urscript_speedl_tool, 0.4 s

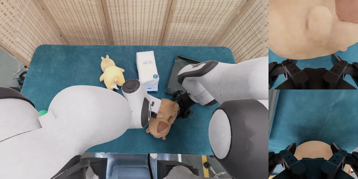R 214 797 201, -46 86 -24, 25 -13 -96, 85. L 73 795 175, 27 96 -11, -34 -1 -94, 85. Camera 842, -1 93 38, 100 1 0

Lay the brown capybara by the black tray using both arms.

speedl(in_tool([0.010, 0.004, -0.006, 0.00, 0.00, 0.00]), a=5) # right
rq_move(0) # right
speedl(in_tool([-0.011, 0.004, -0.004, 0.00, 0.00, 0.00]), a=5) # left
rq_move(0) # left
